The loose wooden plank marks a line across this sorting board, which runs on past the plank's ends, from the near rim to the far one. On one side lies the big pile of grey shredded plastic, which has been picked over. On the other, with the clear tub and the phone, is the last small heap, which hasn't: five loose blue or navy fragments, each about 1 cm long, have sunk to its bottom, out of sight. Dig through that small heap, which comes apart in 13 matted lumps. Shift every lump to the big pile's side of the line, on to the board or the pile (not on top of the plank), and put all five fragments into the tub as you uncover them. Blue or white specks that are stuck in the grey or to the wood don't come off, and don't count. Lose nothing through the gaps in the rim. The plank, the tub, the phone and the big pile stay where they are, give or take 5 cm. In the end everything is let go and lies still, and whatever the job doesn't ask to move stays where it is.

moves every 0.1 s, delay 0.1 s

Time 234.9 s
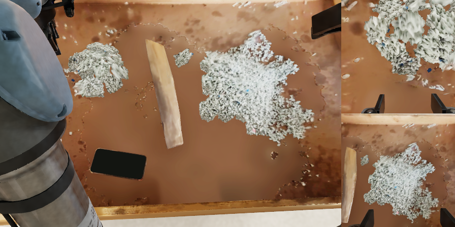C562 R574586336497587549600499509087 L421667393500600500526500404066

L510553499500492500500
L507560499500494500500
L504558499500497500500
L502553499
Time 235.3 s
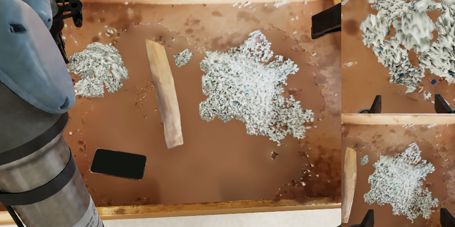C562 R574586336497587549600499509087 L423678393500600500532500405072

L504544500
L507537501
L512526503
L516517505
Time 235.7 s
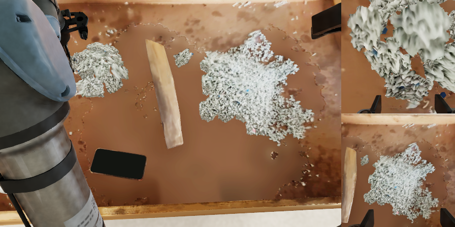C562 R574586336497587549600499509087 L424689393500600500533500406072

L514510505
L510506504
L506503503
L503502502
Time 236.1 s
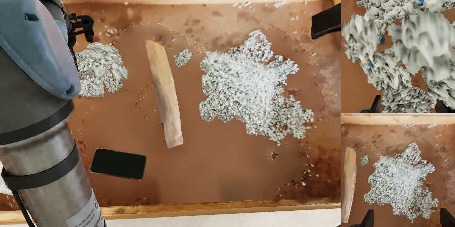C562 R574586336497587549600499509087 L427692394500600500533500406072

L502502501
hold
hold
hold
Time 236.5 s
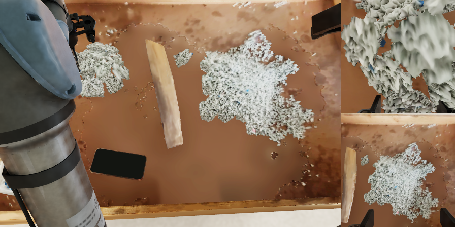C562 R574586336497587549600499509087 L428692394500600500533500406072

hold
L499500500500500500460
L499500500500500500460
L499500500500500500460
hold
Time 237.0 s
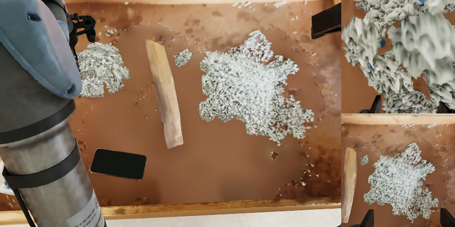C562 R574586336497587549600499509087 L428693394500600500533500406069

L500501498500500499460
L500501499500500499460
L500499498500500499460
L500499498500500499460
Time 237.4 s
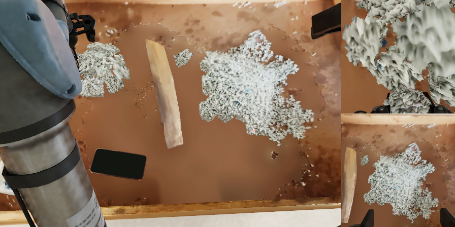C562 R574586336497587549600499509087 L428692394500600500533500406044

L500499498500500499460
hold
hold
hold
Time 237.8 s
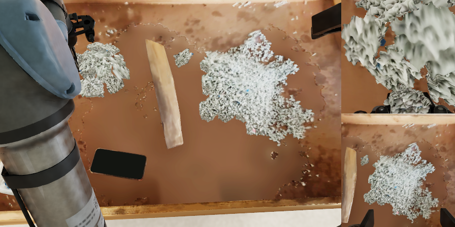C562 R574586336497587549600499509087 L428692394500600500533500406044

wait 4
L500492501
L500484501
L500467501
L500452501
L509435505
